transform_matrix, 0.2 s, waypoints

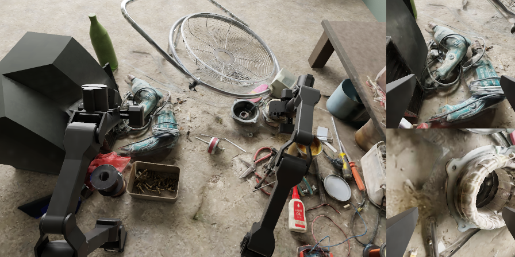R 521 -378 103, 33 -2 -94, 94 -7 33, 86. L 355 237 294, 78 2 -62, 2 -100 0, 86. Camera -85 -18 898, 54 2 -84, 7 -100 3
right matrix: 0.075 0.941 0.331 0.521 0.997 -0.074 -0.016 -0.378 0.009 0.331 -0.943 0.103; gripper: 0.086
left matrix: 0.620 0.022 0.785 0.355 0.016 -1.000 0.016 0.237 0.785 0.003 -0.620 0.294; gripper: 0.086

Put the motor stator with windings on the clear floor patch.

right matrix: 0.062 0.942 0.329 0.522 0.998 -0.059 -0.017 -0.379 0.003 0.329 -0.944 0.102
left matrix: 0.619 0.023 0.785 0.355 0.016 -1.000 0.017 0.237 0.785 0.002 -0.620 0.294
